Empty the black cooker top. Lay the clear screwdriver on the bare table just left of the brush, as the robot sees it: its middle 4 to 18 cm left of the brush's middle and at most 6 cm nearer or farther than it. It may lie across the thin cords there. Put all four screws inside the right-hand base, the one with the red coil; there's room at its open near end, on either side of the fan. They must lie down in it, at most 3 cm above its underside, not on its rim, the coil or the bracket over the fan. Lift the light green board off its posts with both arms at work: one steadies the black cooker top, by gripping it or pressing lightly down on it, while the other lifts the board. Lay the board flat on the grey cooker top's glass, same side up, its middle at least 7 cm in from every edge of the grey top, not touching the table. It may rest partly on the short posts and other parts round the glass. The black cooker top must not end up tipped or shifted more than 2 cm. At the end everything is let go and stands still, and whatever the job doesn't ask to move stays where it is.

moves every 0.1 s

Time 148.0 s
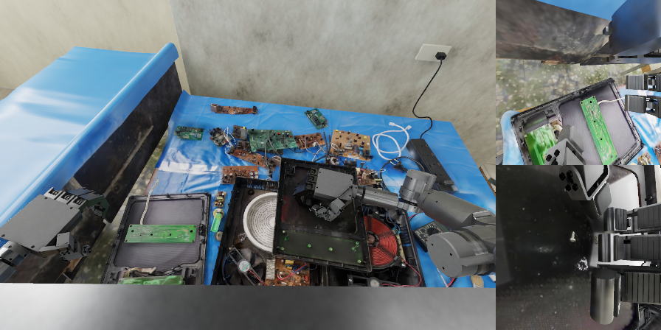C552 R550677345475596484565504424000e612607287 L397644310500600496482504598077e332566258 E500552

R503501500
R503501500
R502502500
R500503500
R500503500
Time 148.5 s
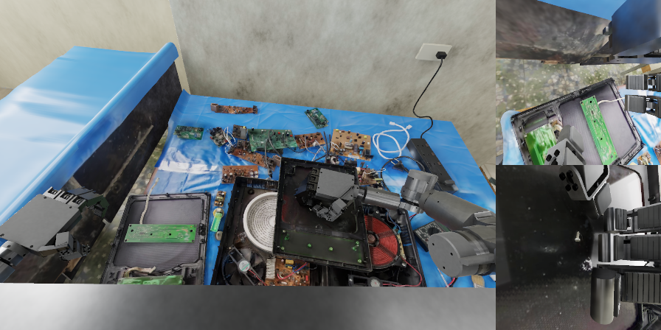C552 R551677345475595484565504424000e613607287 L397643310500600496482504598077e332566257 E500552

R500503501
R500503501
R501503500
R500500500
R500500500
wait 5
R500501501
R501501501
R501501502
